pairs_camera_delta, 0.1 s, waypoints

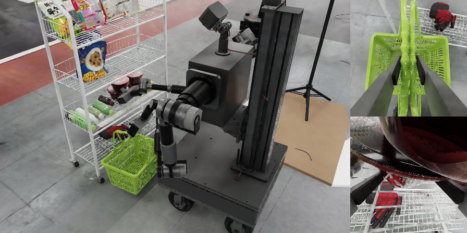R -366 -138 2148, -59 4 81, 64 -59 49, 82. L -241 108 1812, -44 59 68, 45 -51 73, 23. Base. Camera 1505, 0 -83 -56

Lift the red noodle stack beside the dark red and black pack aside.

R: position x=+0 y=+0 z=-2 rotation rx=-1.3 ry=+0.7 rz=-0.8 grip=+1 | L: position x=+0 y=+0 z=+0 rotation rx=+0.3 ry=-0.1 rz=+0.3 grip=-6 | base forward=+0 left=+0 turn_left=+0.0
